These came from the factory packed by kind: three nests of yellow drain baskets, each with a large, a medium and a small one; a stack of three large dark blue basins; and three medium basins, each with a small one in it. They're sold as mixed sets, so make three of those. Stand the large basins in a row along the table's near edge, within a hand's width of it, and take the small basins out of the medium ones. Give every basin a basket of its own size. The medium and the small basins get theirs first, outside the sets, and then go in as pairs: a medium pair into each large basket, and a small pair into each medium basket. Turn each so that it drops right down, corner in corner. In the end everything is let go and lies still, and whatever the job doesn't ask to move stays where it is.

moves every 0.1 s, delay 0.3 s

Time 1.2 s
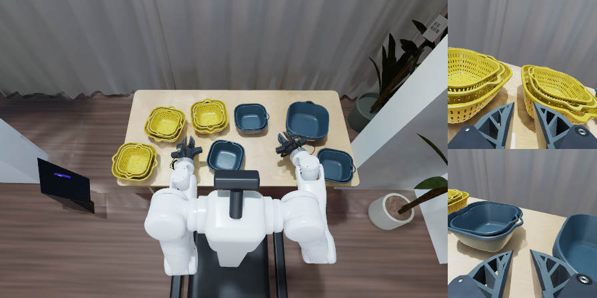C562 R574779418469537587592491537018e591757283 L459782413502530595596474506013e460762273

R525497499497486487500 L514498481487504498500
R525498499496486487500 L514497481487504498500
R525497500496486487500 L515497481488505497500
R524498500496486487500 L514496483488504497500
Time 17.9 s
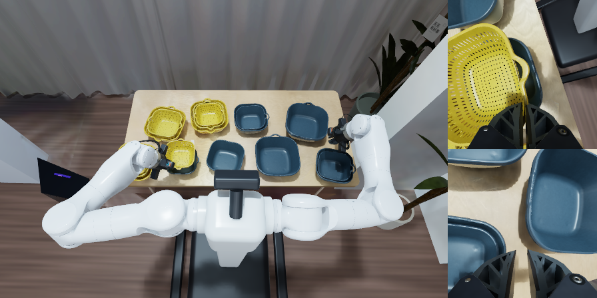C562 R627773406482594530512472595012e626713308 L438779375526594523469531410003e386696293

L500520498
L500514499
L500510500
L500505500499500500514
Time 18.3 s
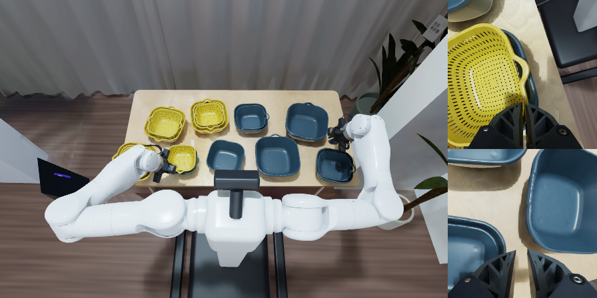C562 R627773406482594530512472595012e626713308 L438790375526594522469530410003e386696298

L500502500499500500509
L496489500500500500506
L492477499
L487477513500500498500
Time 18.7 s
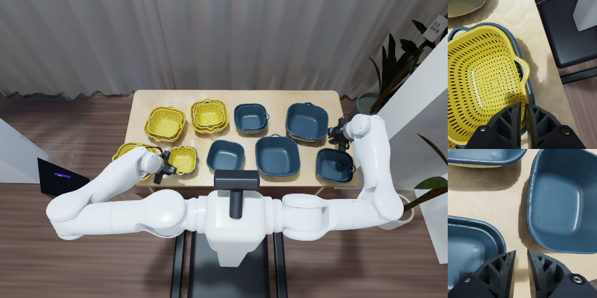C562 R627773406482594530512472595012e626713308 L438792375526594521469529409009e386696299

L484483525500500497500
L481490533500500498500
L483493534500501498500
L483496534499501497500
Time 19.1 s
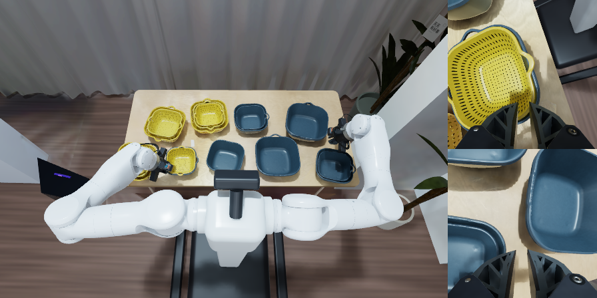C562 R627773406482594530512472595012e626713308 L433785378528594519469528409012e386696299

L484496534499500497500
L483497535499500498500
L484497535500501498500
L484497534500501498500
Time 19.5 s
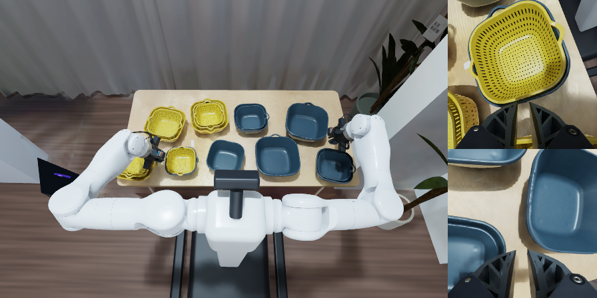C562 R627773406482594530512472595012e626713308 L428784389532593518469528409012e386696307

L485496533499501497500
L485496534499500497500e509509531
L486498532499500498500e509511529
L493502519
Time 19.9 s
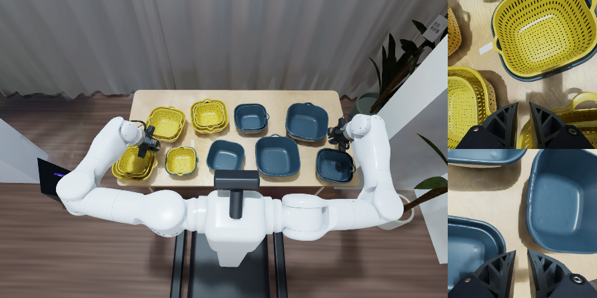C562 R627773406482594530512472595012e626713308 L421783403535592516469528409012e388697318

L494502515499500499500
L494499516499501498500
L494498516
L495499514
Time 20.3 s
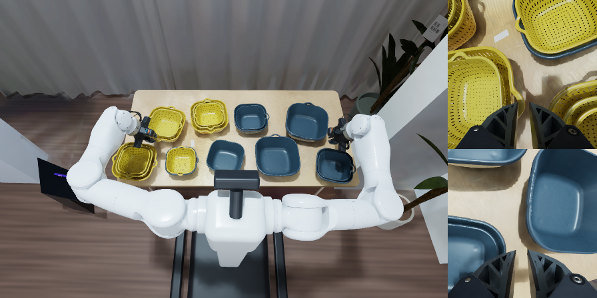C562 R627773406482594530512472595012e626713308 L416782414538591515470527409012e392700329

L497499511500500499500
L498499509
L498499508
L499499508500500498500
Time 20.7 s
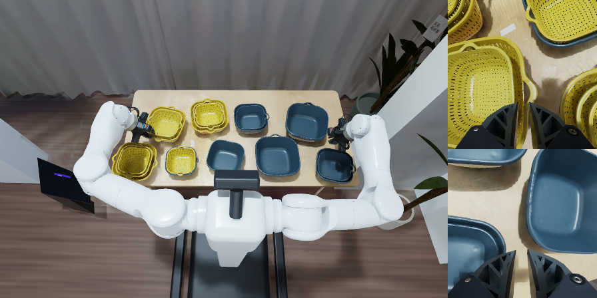C562 R627773406482594530512472595012e626713308 L414782419539591514469527409012e395701334

L499499507
L498499507
L500499505
L501499502
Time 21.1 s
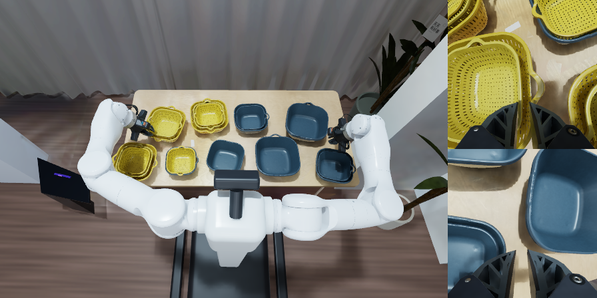C562 R627773406482594530512472595012e626713308 L413782422540591514470527409012e397701337

hold
hold
hold
hold
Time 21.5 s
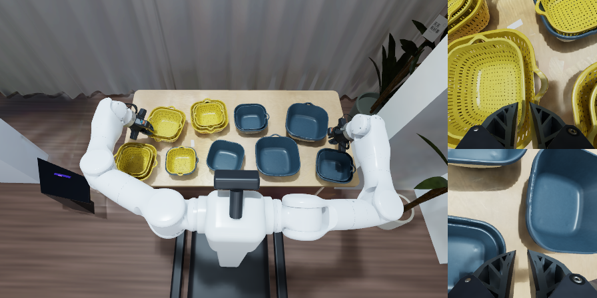C562 R627773406482594530512472595012e626713308 L412781423541590514470527409012e398702339

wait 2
L506510503
L511520504499500500500
L510521502
L506516501
L503511501
L503509501
L501506501499500500488
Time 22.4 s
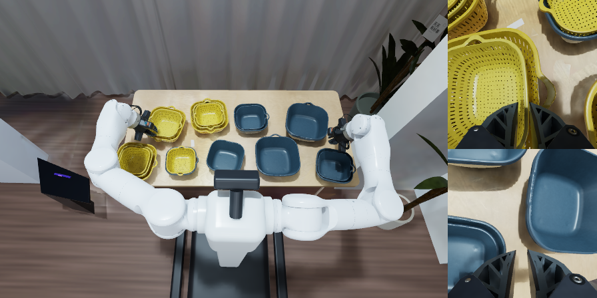C562 R627773406482594530512472595012e626713308 L416787424541590513470527408012e400704341

L500503500499501500488
hold
hold
L500485499
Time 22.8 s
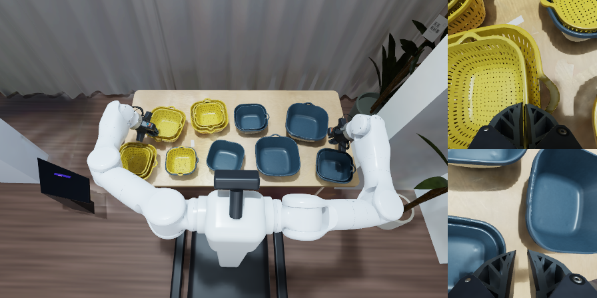C562 R627773406482594530512472595012e626713308 L417790425541590513470526408002e401705342

L500468499
L506454500
L511451497
L519463492
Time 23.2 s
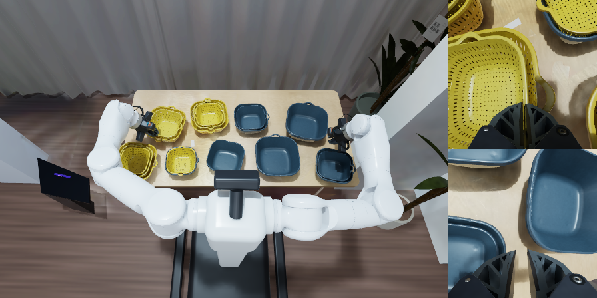C562 R627773406482594530512472595012e626713308 L417787423541591511469525408002e400704342

L524475489
L528488485
L528493484
L528498483
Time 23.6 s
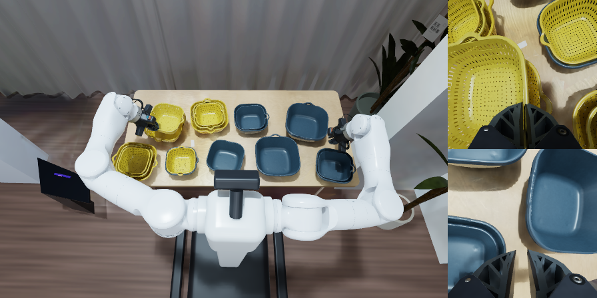C562 R627773406482594530512472595012e626713308 L423772421541591511470525408002e396698336

L528499483502500500498
L529500482
L529500481
L529500482
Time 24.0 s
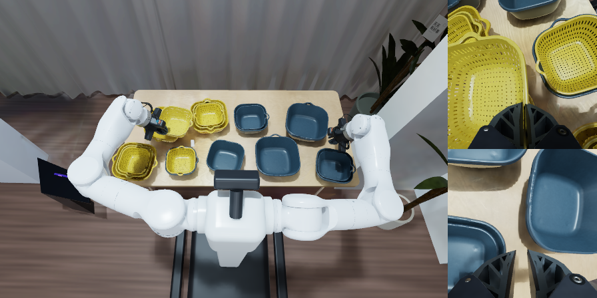C562 R627773406482594530512472595012e626713308 L434770414541590512470526408002e393697330

L529501482
L529501482
L529501482
L529501482e499506497
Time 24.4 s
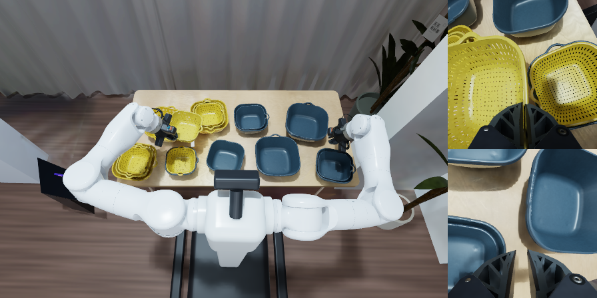C562 R627773406482594530512472595012e626713308 L446770406541590513471527408002e391697326

L529502482e500507498
L530503481
L530502482
L531500483
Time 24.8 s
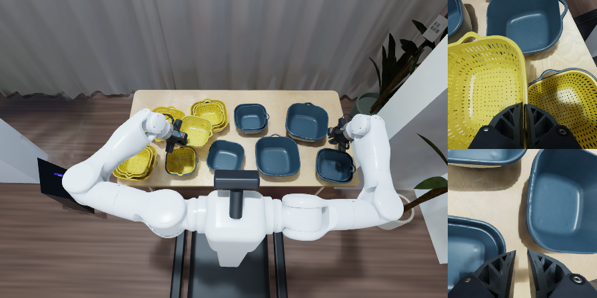C562 R627773406482594530512472595012e626713308 L458770399541590513471527408002e390698325

L532500482
L532501481
L532501481
L531501482
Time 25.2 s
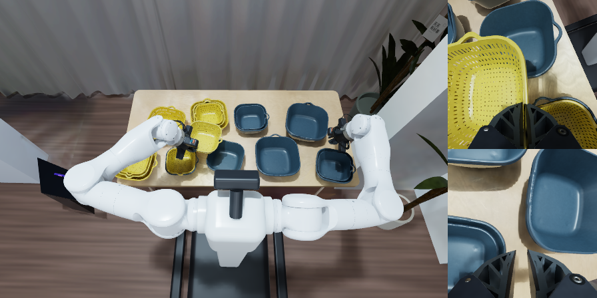C562 R627773406482594530512472595012e626713308 L470770391541590514471527408002e391699326

L530501483501501500498
L520501488
L516500489
L515500491
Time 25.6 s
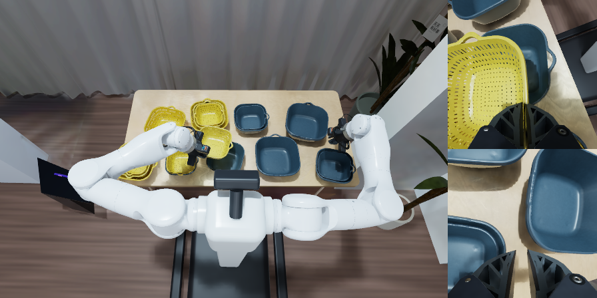C562 R627773406482594530512472595012e626713308 L482771384541590514471527408002e392700329

L516500491
L514500493
L511500494e504508506
L509500495e503507504
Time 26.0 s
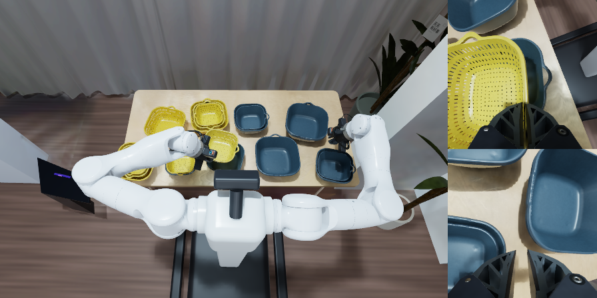C562 R627773406482594530512472595012e626713308 L488771380541590514471528408002e394701332

L508501495
L508500496
L508500496
L507499496
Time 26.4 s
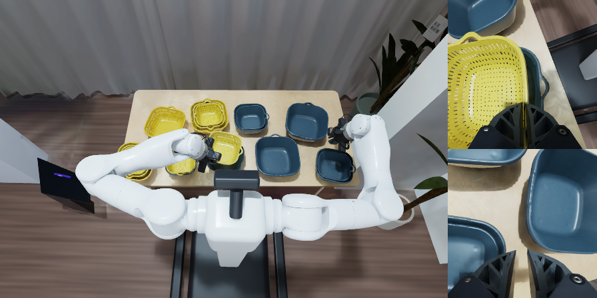C562 R627773406482594530512472595012e626713308 L492771377541590514470527408002e395703334

L504499498
L502499500
hold
hold
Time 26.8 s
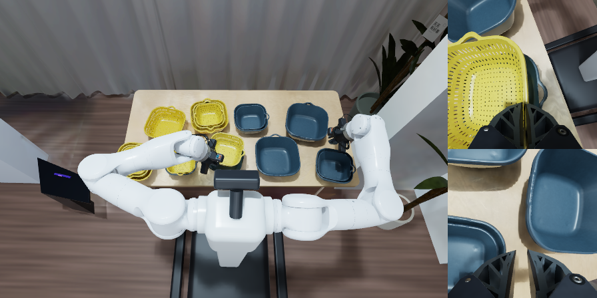C562 R627773406482594530512472595012e626713308 L494771376541590514470527409002e396704336

L502513501500499500498
L502527501
L500535498500499500498
L500535498
L500528497
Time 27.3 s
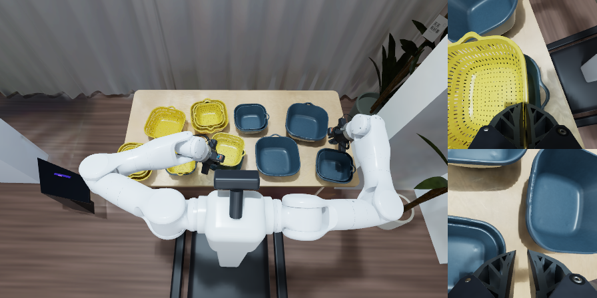C562 R627773406482594530512472595012e626713308 L495774376541590515471528409002e397705336

L500522498
L500514499
L499510499
L500505500500499500514
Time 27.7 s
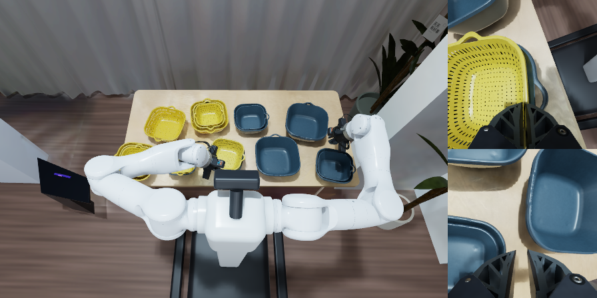C562 R627773406482594530512472595012e626713308 L495786376541590515472529408002e398710337

L499503500500499501510
L493491499500500500506
L487480498
L477480506501497500505
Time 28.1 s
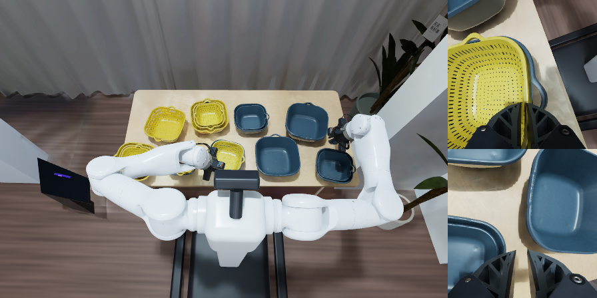C562 R627773406482594530512472595012e626713308 L495790376541590516473528408009e398711336

L472486513501496501505
L469492516500495501500
L468496519501495500500
L467499519501495500500
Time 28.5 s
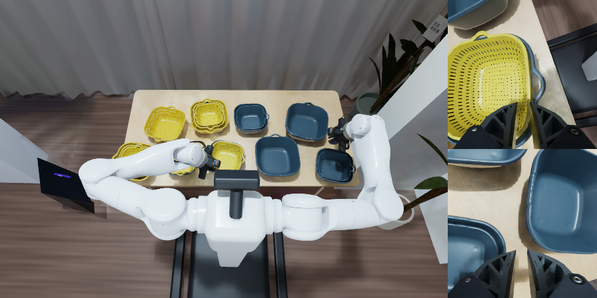C562 R627773406482594530512472595012e626713308 L489784376541590515473528408015e395707332

L467500519500494501500
L468499519500494501500
L469499519500495500500
L468499519500495500500
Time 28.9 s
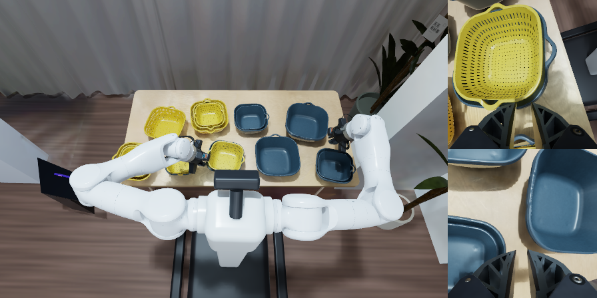C562 R627773406482594530512472595012e626713308 L478783383540590518479528406016e391704326

L468500519501495501500
L468500519501495501500
L468499518500495500500
L468499518500494500500
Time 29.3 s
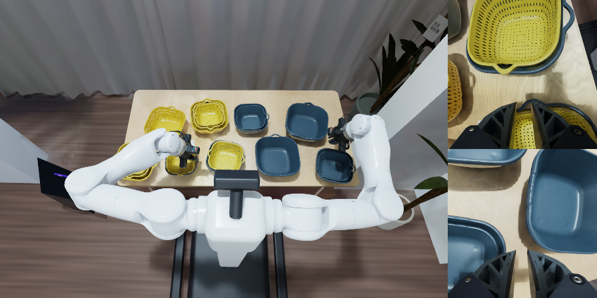C562 R627773406482594530512472595012e626713308 L466782391539590520485528405016e390702322

L468499519501494501500
L469499518501495500500
L469499518500495500500e500504497
L468500518500495501500e500505499
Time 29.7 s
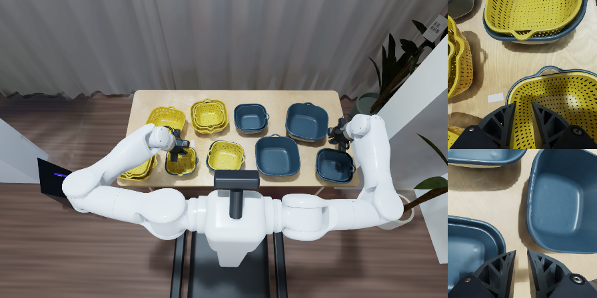C562 R627773406482594530512472595012e626713308 L454783398537590523491528404016e389701320

L471503515500495500500
L482503508500497500500
L485500508500498500500
L485500509500498500500
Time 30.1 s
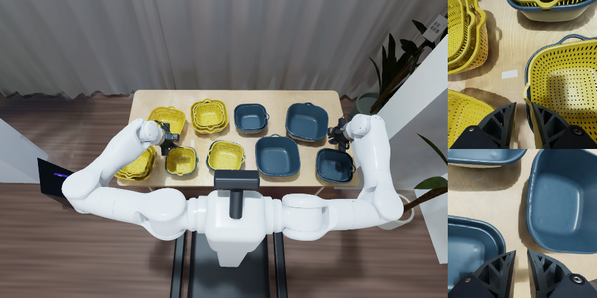C562 R627773406482594530512472595012e626713308 L443782406535590526498529404016e389702320

L484500509
L488499507500498500500
L490499507
L493499506
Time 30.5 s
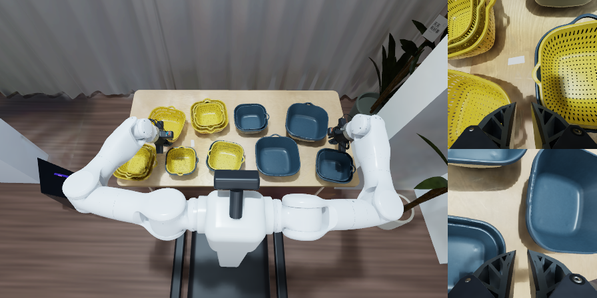C562 R627773406482594530512472595012e626713308 L435783410535590528501529404016e389702320

L494499505500499500500
L493499504
L493499504500499500500
L494499505
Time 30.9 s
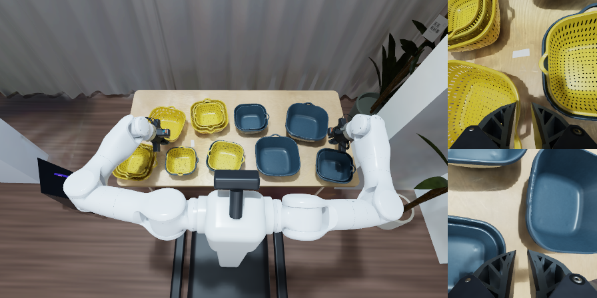C562 R627773406482594530512472595012e626713308 L432783412534590528503529404016e389703321

L497498503
L499498502
hold
hold
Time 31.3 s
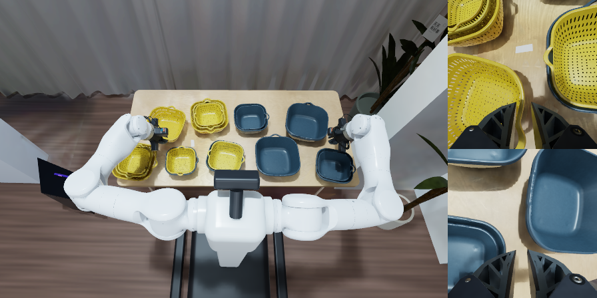C562 R627773406482594530512472595012e626713308 L430783413534590528504529404016e390703322

hold
L503509504501499500500
L507519507
L508523504
L506519503
L503513502
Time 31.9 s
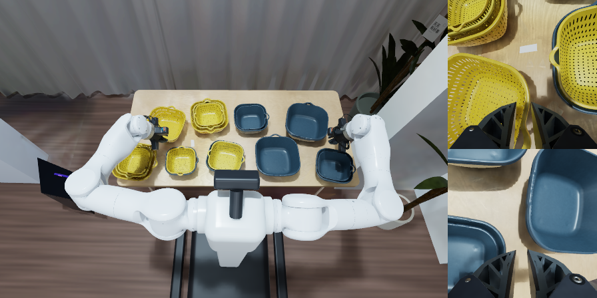C562 R627773406482594530512472595012e626713308 L431784415534589530505530405016e390703323

L502510501
L500506501500500501484
L500504499500500501484
L499502499500500501495
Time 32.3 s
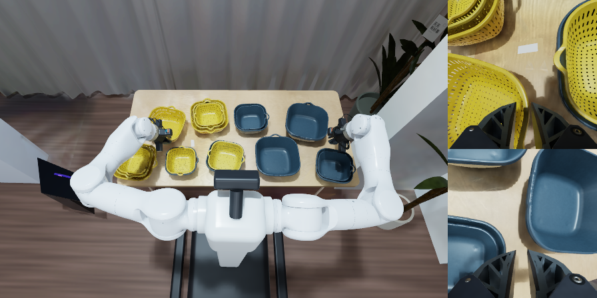C562 R627773406482594530512472595012e626713308 L433790417534589530505530405016e392706326

L499501499
L499485499
L499469499
L501450502
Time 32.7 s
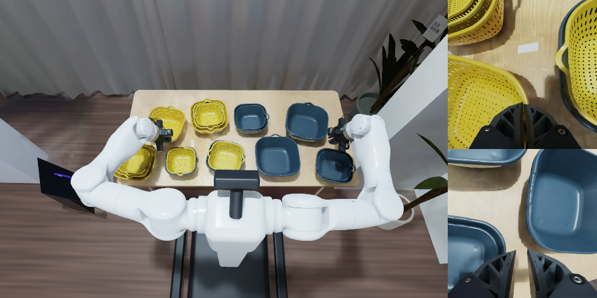C562 R627773406482594530512472595012e626713308 L434791417533589530505530405002e392706326

L504443502501501500499
L514452500502505499499
L521464497502507499499
L528479492500509500499
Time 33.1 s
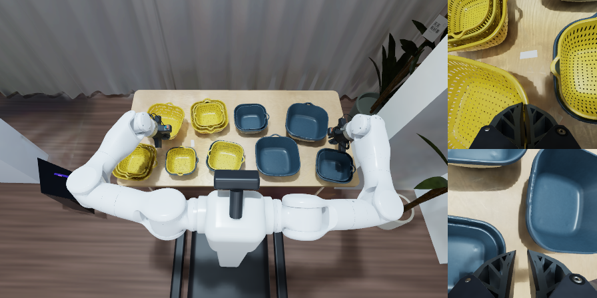C562 R627773406482594530512472595012e626713308 L434778415533590528504528404002e391703324

L531487493501510500499
L534494492501511500499
L534497491501512500499
L534498491501512500499e505509510
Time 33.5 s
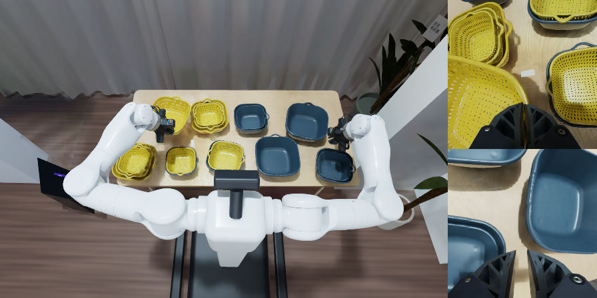C562 R627773406482594530512472595012e626713308 L443766413536590525494529404002e390701324

L534499491500511500499e505510511
L536502489500511500499
L535502489500511500499
L535500489500511500499
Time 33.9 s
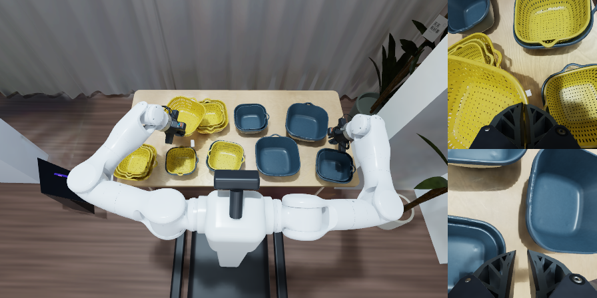C562 R627773406482594530512472595012e626713308 L456764409540590520479530407002e392702328

L534500490500512500499
L535499490500512500499
L534499491501511500499
L535499490501511500499
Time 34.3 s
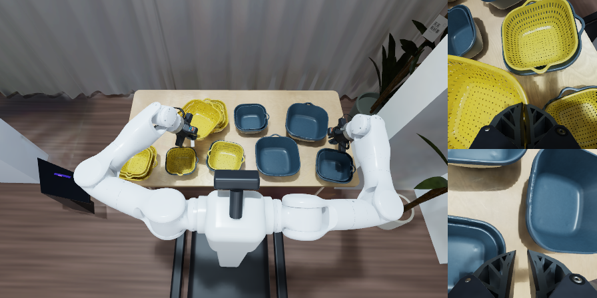C562 R627773406482594530512472595012e626713308 L470765404542590513465529411002e395705333

L535500490500512500499
L535499490500512500499
L534499491501511500499
L534499491501511500499
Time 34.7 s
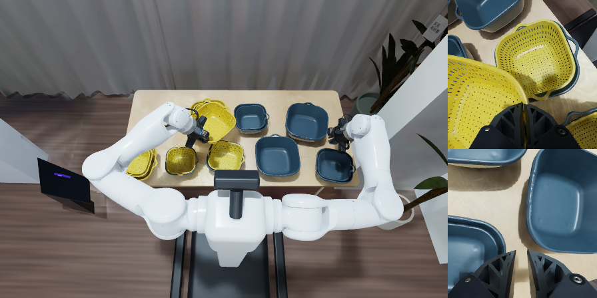C562 R627773406482594530512472595012e626713308 L485765399544590505449529419002e400707341

L535500490500512500499
L534499490500512500499
L534499491500511500499
L534499491501511500499
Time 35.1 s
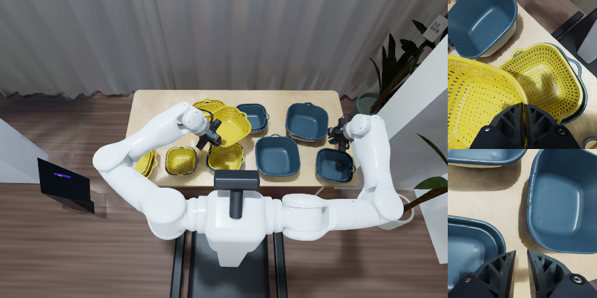C562 R627773406482594530512472595012e626713308 L497765395544590499438530427002e406708348

L534500490501511500499
L534500490500511500499
L534500491500511500499
L534499491501511500499
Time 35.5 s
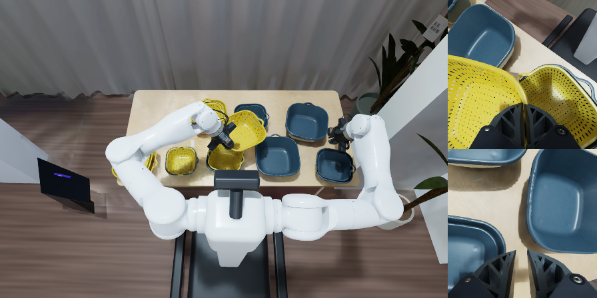C562 R627773406482594530512472595012e626713308 L511765390544590492428530438002e415709355

L534499490501511500499e528492518
L534500490500512500499e530490518
L532499492501511500499
L521499495501506500499
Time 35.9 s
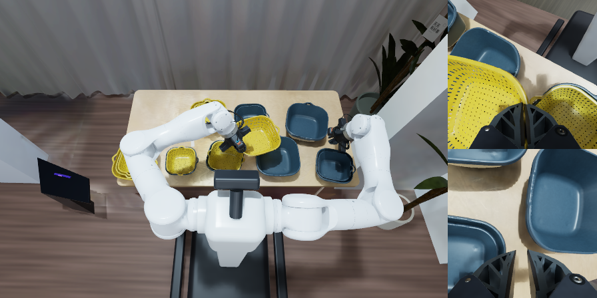C562 R627773406482594530512472595012e626713308 L524765385542589485419530450002e425710362

L516502496500505501499
L515505497500505501499
L516504496500505500499
L513503496500504500499e512491505
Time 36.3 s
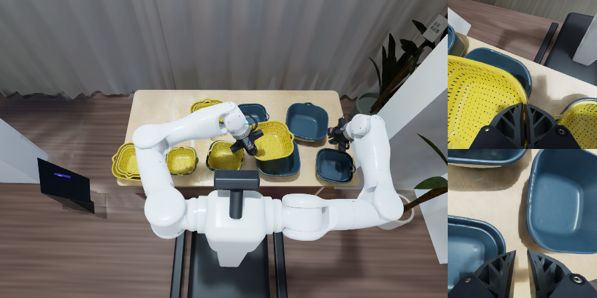C562 R627773406482594530512472595012e626713308 L535765382540589480413530460002e435708367

L511503497500504500499e510490505
L508502499501503500499
L507501499501502500499
L507502498
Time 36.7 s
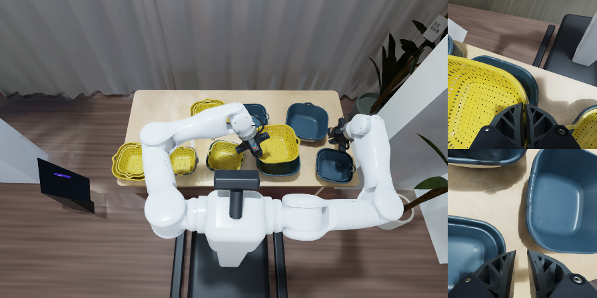C562 R627773406482594530512472595012e626713308 L540767380538589477411530466002e441707369

L507502499500502500499
L507502499500503500499
L504502499e505493502
L502501499e502493501
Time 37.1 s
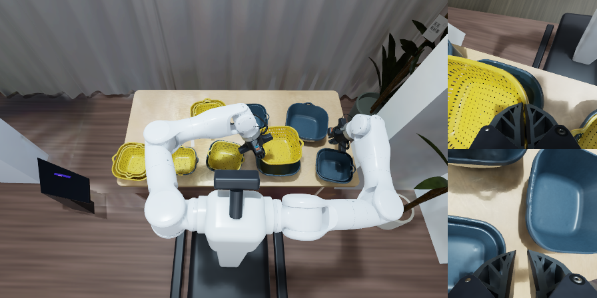C562 R627773406482594530512472595012e626713308 L543768379538590476410530469001e444706370

L500499502
hold
hold
hold
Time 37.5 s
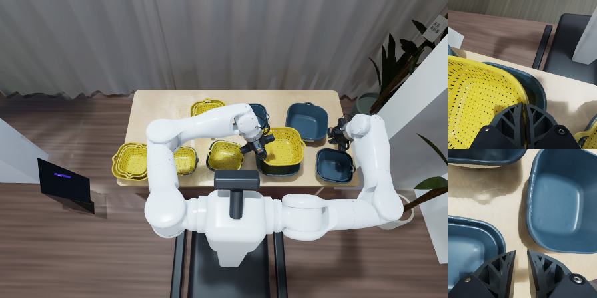C562 R627773406482594530512472595012e626713308 L544768378537590476409530471001e446705370

L500510500
L500520499500501501499
L499526498
L500525498500501501499
L499525498
L500525498500502501499
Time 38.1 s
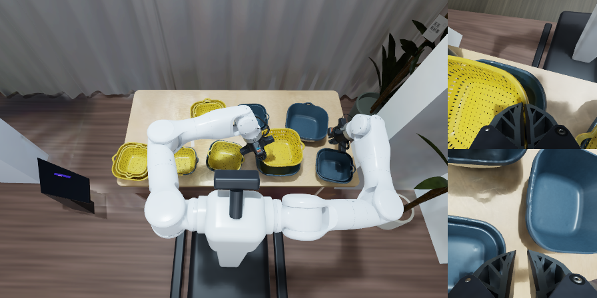C562 R627773406482594530512472595012e626713308 L544773379536590476409529472001e446706370

L500523499
L500520499
L500515499
L500511499
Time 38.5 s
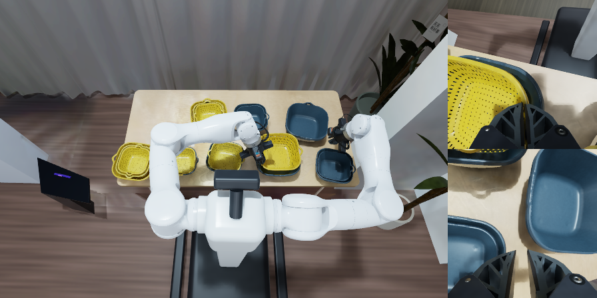C562 R627773406482594530512472595012e626713308 L544782378535590475408529474001e448710369

L500505499500500500514
L500503499500500500511
L495490504500499500507
L490479509500498500500
